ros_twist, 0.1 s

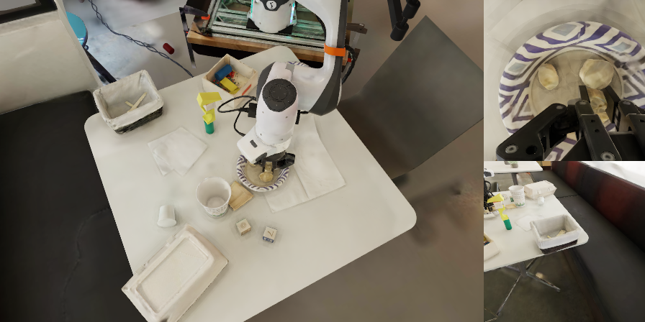R 614 92 24, -1 0 -100, -1 100 0, 22. Camera 1040 103 890, -44 -9 -89, -20 98 0

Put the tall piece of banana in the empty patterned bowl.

twist: {linear: {x: 0.000, y: 0.000, z: 0.139}, angular: {x: 0.01, y: 0.02, z: 0.01}}
gripper: {position: 0.022}
